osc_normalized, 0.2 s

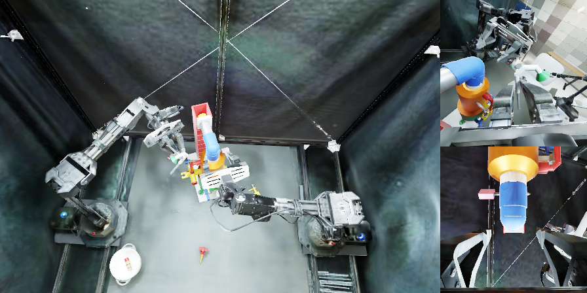R 164 0 401, 83 29 -48, -33 94 0, 61. L 161 114 402, -71 -67 -23, -69 58 44, 9. Camera -207 7 1226, 44 -2 -90, 4 -100 4

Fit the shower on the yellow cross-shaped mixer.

[0.000, 0.000, 0.000, 0.000, 0.000, 0.000, -1.00, 0.074, -0.023, 0.008, -0.201, -0.065, -0.067, 1.00]
